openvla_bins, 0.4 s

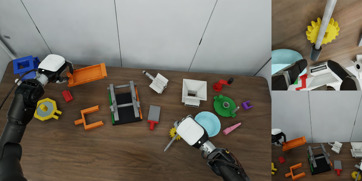R 214 160 971, 18 -15 97, -86 -50 8, 37, tips -6 128 182, -7 183 178, -16 123 108, -30 128 112, -51 130 118. L -297 -68 985, 28 42 86, 50 -83 24, 19, tips 45 141 167, 43 178 162, 39 129 100, 54 131 101, 76 130 103. Camera 1005, 0 -44 -90

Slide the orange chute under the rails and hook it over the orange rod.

128 128 128 128 128 128 116 128 128 128 128 128 128 128 128 128 128 128 128 128 128 128 107 166 122 124 127 122 0 128 128 128 128 128 128 128 128 128 128 128 128 128 128 128
